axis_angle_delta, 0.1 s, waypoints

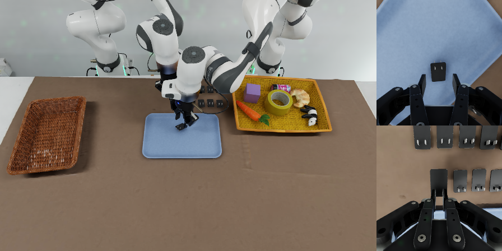R 293 -83 58, -3 5 -100, 2 100 5, 15. L 425 -41 53, -3 -10 -99, -74 -66 8, 48. Camera 1033 -45 868, -58 3 -81, 2 100 2

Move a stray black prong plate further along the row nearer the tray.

right position: 0.7 0.7 -2.2; rotation: -0.17 0.01 0.99 0.8; gripper: 0.0
left position: -0.1 -0.2 -2.4; rotation: 0.30 0.95 -0.10 0.6; gripper: 4.8
